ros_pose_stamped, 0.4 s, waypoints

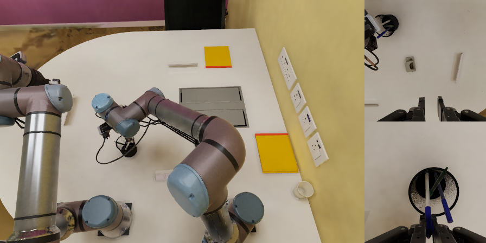R 349 214 143, 6 -12 -99, 90 44 0, 10. L 398 441 453, 48 0 -88, 1 100 0, 21. Camera -154 -45 1080, 53 1 -85, -2 -100 -2
right_pose: {position: {x: 0.3489, y: 0.2141, z: 0.1430}, orientation: {x: 0.529, y: 0.846, z: -0.036, w: 0.057}}
right_gripper: {position: 0.0099}
left_pose: {position: {x: 0.3984, y: 0.4406, z: 0.4533}, orientation: {x: 0.003, y: 0.969, z: 0.000, w: 0.247}}
left_gripper: {position: 0.0212}

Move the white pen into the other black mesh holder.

right_pose: {position: {x: 0.3495, y: 0.2135, z: 0.1456}, orientation: {x: 0.530, y: 0.846, z: -0.035, w: 0.057}}
right_gripper: {position: 0.0002}
left_pose: {position: {x: 0.3986, y: 0.4404, z: 0.4534}, orientation: {x: 0.003, y: 0.969, z: 0.000, w: 0.248}}
left_gripper: {position: 0.0215}
